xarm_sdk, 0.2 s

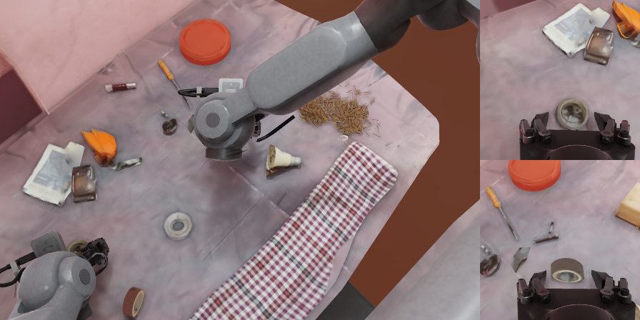R 522 -190 42, 34 -33 -88, -70 -71 0, 73. L 531 215 22, 49 -13 -86, -26 -97 0, 73. Camera 116 171 968, 33 -31 -89, -69 -73 0
right.set_servo_cartesian([521.9, -189.5, 42.2, -179.9, -28.6, -44.5])
right.set_gripper_position(693)
left.set_servo_cartesian([531.2, 215.2, 22.0, -179.8, -30.2, -15.0])
left.set_gripper_position(699)

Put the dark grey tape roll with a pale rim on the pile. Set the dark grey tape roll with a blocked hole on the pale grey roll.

right.set_servo_cartesian([523.7, -188.4, 37.3, -179.7, -28.7, -44.4])
right.set_gripper_position(689)
left.set_servo_cartesian([531.3, 213.9, 20.3, -179.8, -30.2, -15.0])
left.set_gripper_position(684)
